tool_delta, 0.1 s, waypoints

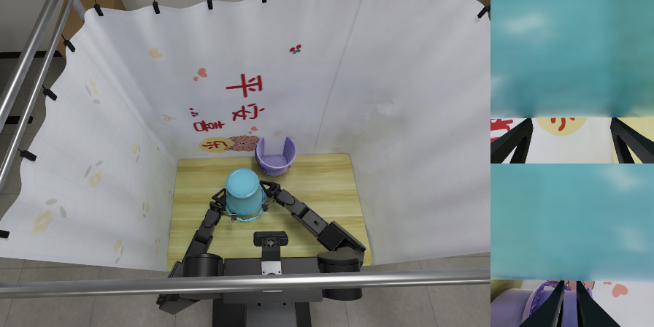R 59 1201 432, -76 13 63, -14 -99 4, 11. L -127 1202 379, 37 12 92, -8 99 -10, 72. Camera 1345, -2 91 41, 100 2 0

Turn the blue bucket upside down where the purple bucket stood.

R523467531497504500499 L489535511503502502499
